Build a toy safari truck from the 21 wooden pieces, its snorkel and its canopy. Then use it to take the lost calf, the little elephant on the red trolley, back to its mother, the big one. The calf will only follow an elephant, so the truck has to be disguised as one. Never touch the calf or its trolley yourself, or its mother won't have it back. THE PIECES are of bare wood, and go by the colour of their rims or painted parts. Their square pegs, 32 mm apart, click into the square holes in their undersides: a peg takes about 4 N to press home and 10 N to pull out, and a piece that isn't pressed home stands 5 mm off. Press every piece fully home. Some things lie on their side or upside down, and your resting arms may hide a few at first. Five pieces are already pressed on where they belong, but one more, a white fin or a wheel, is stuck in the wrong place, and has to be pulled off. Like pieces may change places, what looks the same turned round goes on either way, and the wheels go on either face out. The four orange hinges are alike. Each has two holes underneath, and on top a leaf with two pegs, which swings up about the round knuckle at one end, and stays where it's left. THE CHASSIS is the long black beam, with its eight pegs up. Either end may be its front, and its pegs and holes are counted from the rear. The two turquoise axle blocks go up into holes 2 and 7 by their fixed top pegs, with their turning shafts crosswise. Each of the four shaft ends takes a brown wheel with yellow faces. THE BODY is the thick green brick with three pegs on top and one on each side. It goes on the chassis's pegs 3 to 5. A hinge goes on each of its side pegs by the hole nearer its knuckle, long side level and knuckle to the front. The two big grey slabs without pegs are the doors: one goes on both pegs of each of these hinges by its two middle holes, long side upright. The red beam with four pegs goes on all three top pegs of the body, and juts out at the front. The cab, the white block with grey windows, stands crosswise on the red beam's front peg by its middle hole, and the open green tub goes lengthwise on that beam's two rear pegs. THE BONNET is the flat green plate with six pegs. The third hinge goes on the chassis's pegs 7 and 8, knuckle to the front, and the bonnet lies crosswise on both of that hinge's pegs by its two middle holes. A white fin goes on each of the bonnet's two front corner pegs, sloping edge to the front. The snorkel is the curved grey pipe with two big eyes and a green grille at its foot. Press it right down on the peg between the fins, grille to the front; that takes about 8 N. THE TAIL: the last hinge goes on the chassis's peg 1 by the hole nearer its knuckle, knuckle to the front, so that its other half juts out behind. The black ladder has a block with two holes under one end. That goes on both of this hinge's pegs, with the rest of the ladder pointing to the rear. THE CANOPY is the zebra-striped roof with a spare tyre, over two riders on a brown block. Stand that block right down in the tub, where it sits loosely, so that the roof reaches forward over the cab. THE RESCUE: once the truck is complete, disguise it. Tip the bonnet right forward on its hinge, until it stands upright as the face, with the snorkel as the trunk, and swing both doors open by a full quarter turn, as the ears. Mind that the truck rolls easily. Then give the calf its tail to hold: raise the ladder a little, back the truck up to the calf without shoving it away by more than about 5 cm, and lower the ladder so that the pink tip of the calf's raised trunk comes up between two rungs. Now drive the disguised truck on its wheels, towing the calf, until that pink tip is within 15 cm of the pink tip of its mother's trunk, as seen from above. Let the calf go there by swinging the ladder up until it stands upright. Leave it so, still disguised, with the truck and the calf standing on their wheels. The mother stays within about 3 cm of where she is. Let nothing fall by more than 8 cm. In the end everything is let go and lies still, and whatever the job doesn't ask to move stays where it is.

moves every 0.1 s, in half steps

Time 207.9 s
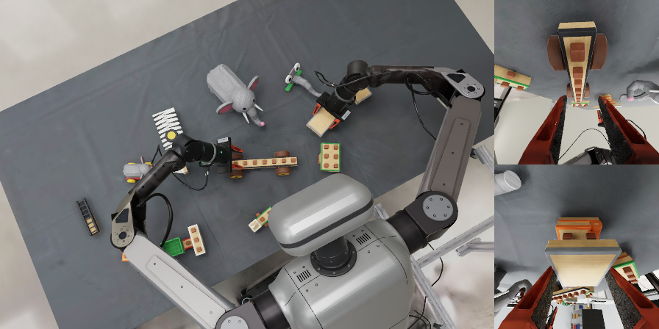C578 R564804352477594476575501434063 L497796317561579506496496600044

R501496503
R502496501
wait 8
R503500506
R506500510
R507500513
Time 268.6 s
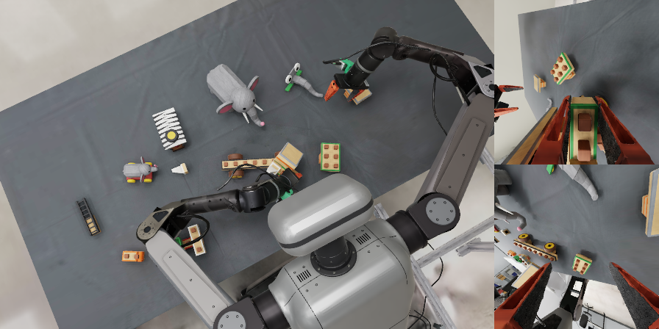C578 R573783363467589468591539513083 L540792301558574534449565444031

R518504521507496495500
R522504523507494495500
R523506526508492493500
R523506526508494493500
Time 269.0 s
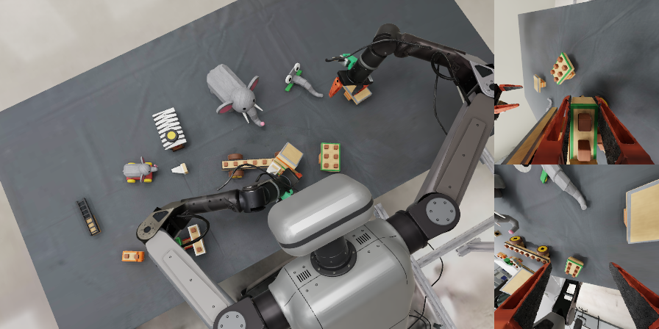C578 R578784368472592472592534520083 L540792301558574534449565444031

R521506525508494493500
R519506524508492493500
R515506519507494495500
R515506519506494494500
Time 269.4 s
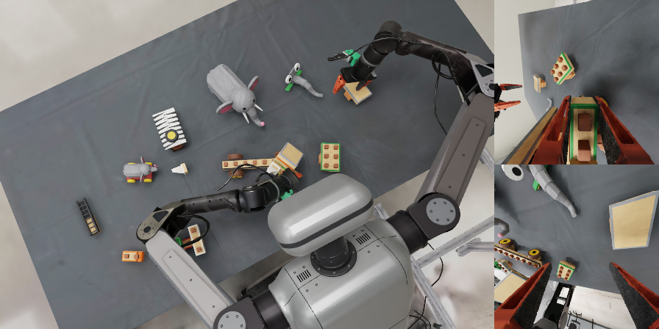C578 R582786372477594476592529525083 L540792301558574534449565444031

R518508521504492493500
R519510524505492491500
R517510523506492492500
R518510521506490492500
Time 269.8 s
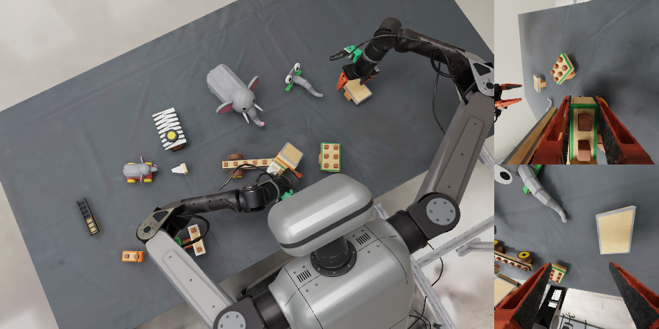C578 R585787376483596480592523532083 L540792301558574534449565444031

R520510522506490489500
R513508514504496493500
R509510512502494492500
R515514515503490490500
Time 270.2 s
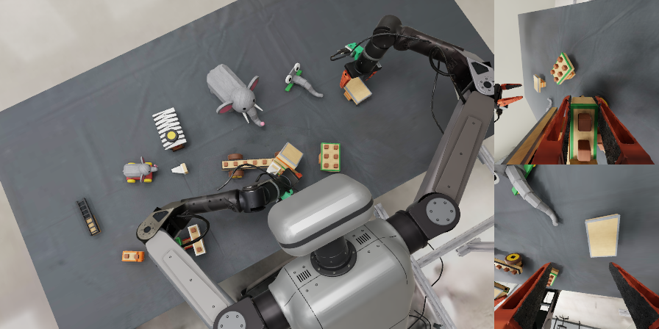C578 R589789380489598483591517537083 L540792301558574534449565444031

R516516517503488490500
R514514517503490490500
R516516513501492489500
R513516509500492491500
